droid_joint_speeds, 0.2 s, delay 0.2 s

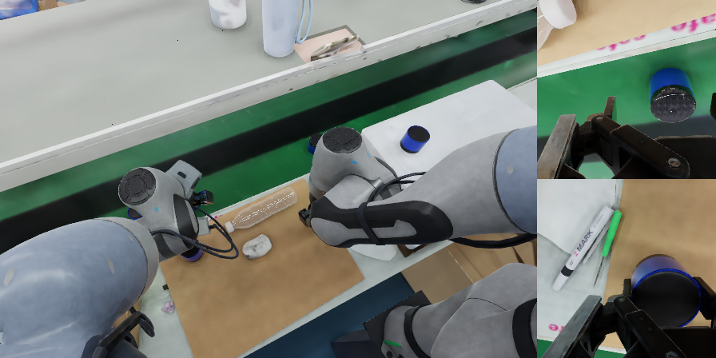R joints 12 -11 1 -160 -2 149 2, 363 -223 101, -2 -2 -100, -21 98 -1, 60. L joints -29 18 5 -133 -22 171 11, 559 89 83, 29 -16 -94, 26 96 -9, 88. Camera 138 40 852, 45 -22 -87, -43 -90 0

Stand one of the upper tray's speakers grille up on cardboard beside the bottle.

[-0.01, 0.11, 0.03, -0.02, -0.01, 0.14, 0.02, 0.78, 0.06, 0.12, -0.05, 0.07, 0.00, 0.14, 0.08, 0.00]
